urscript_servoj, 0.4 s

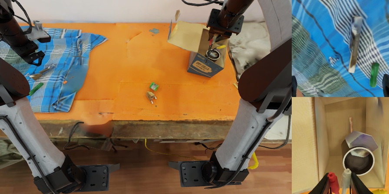R joints -4 125 131 -82 3 17, 464 -275 198, 23 -8 -97, -36 -93 -1, 23. L joints 22 139 136 -75 -15 64, 461 464 124, 9 31 -95, -63 -72 -30, 98. Camera 57 3 567, 41 -3 -91, -4 -100 2
servoj([-0.0717, 2.1862, 2.2848, -1.4352, 0.0606, 0.2899]) # right
rq_move(194) # right
servoj([0.3885, 2.4210, 2.3768, -1.3173, -0.2643, 1.1090]) # left
rq_move(1) # left

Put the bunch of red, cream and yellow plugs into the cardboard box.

servoj([-0.1222, 2.2013, 2.0577, -1.1707, 0.0766, 0.2853]) # right
rq_move(255) # right
rq_move(0) # left
